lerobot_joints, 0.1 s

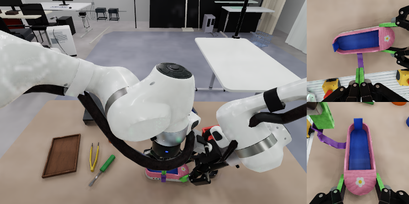R joints 97 -22 -62 -159 84 163 -133, 314 -98 23, 4 72 -70, 100 -5 1, 59. L joints -119 -8 59 -129 11 125 -60, 270 -25 109, 2 0 -100, -6 -100 0, 0. Camera -19 15 599, 79 -1 -61, -1 -100 1
{"right_j1.pos": 97.2, "right_j2.pos": -21.8, "right_j3.pos": -62.4, "right_j4.pos": -159.3, "right_j5.pos": 83.7, "right_j6.pos": 162.8, "right_j7.pos": -132.6, "right_grip.pos": 68, "left_j1.pos": -118.7, "left_j2.pos": -8.3, "left_j3.pos": 58.8, "left_j4.pos": -128.9, "left_j5.pos": 10.9, "left_j6.pos": 124.9, "left_j7.pos": -60.3, "left_grip.pos": 0}

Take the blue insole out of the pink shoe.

{"right_j1.pos": 97.2, "right_j2.pos": -21.8, "right_j3.pos": -62.4, "right_j4.pos": -159.3, "right_j5.pos": 83.7, "right_j6.pos": 162.8, "right_j7.pos": -132.6, "right_grip.pos": 22, "left_j1.pos": -118.6, "left_j2.pos": -6.6, "left_j3.pos": 60.3, "left_j4.pos": -127.4, "left_j5.pos": 9.0, "left_j6.pos": 124.8, "left_j7.pos": -57.5, "left_grip.pos": 27}
